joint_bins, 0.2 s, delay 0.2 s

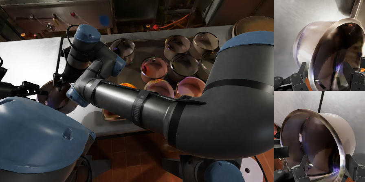R joints -31 -117 -91 -40 121 41, 359 318 209, -27 54 -79, 32 -73 -61, 63. L joints -26 -74 -123 -99 67 43, 316 419 213, 18 -52 -83, 39 -74 55, 62. Camera 78 -4 766, 44 0 -90, -1 -100 0

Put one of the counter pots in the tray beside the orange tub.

128 128 128 127 128 128 178 127 128 129 128 128 127 179
